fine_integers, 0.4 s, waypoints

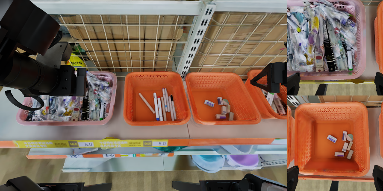R 272 -356 271, 50 7 -86, 2 -100 -6, 89. L 272 204 252, 45 -1 -89, 0 -100 1, 88. Camera 53 4 553, 53 -2 -85, -1 -100 1
27195,-35614,27060,-29683,-66,-8008,8865,27179,20363,25160,30487,19,7214,8830

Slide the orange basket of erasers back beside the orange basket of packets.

27288,-36264,26657,-30188,73,-7979,8942,26461,21071,26111,30595,1,7302,8936
